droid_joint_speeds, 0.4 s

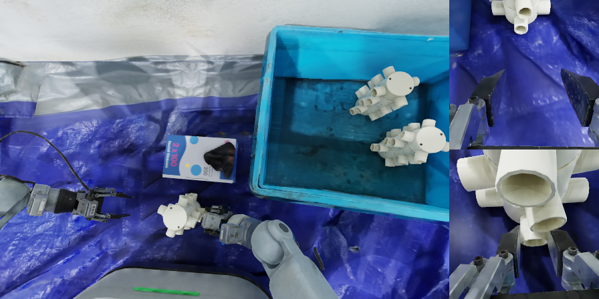R joints -74 57 -10 78 -10 7 -34, 194 -41 10, 12 71 -70, 99 -16 0, 26. L joints 69 -43 -1 -79 2 -24 62, 217 178 94, -13 -73 -67, -98 17 0, 53. Camera 305 -199 791, 13 11 -99, 2 -99 -11

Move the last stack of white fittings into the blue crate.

[0.00, 0.02, 0.00, 0.00, 0.00, -0.02, 0.01, 1.00, 0.00, 0.00, 0.00, 0.00, 0.00, 0.00, 0.00, 0.48]
